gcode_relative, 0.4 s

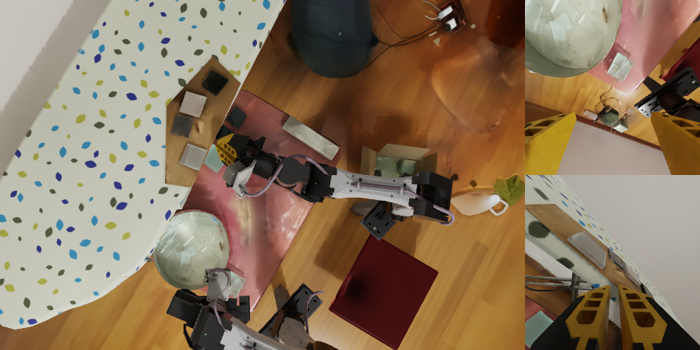R 449 17 327, 95 32 -2, 22 -63 74, 9. L 187 307 166, -2 0 -100, -71 -71 2, 94. Camera 272 81 1304, 6 -8 -99, -72 -69 1

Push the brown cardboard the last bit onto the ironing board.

T1 G91 G1 X2.3 Y0.5 Z-0.3 A0.0 B0.0 C0.0 S9.3
T2 G91 G1 X0.0 Y0.0 Z0.0 A0.0 B0.0 C0.0 S93.3
